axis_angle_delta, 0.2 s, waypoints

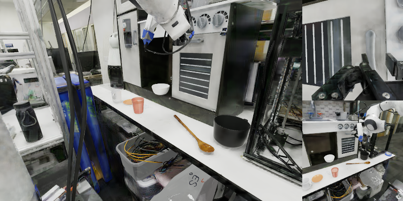R 671 25 411, 92 16 -34, 36 -5 93, 34. Camera 63 -335 384, 67 65 -35, 69 -73 -3

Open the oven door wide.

position: 0.2 -0.3 -0.4; rotation: 0.41 0.71 -0.58 1.1; gripper: 3.4
